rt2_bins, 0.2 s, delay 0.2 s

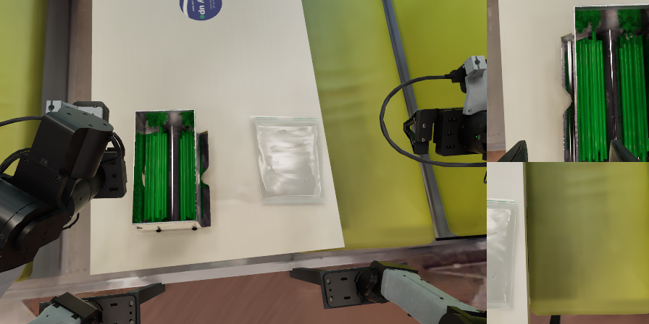R 269 -360 319, 47 -2 -88, -2 -100 2, 98. L 261 188 293, 50 -3 -86, -6 -100 0, 44. Camera 91 11 832, 27 -8 -96, -10 -99 5

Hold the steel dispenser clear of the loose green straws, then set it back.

0 128 128 128 128 128 128 0 128 125 127 129 128 128 142
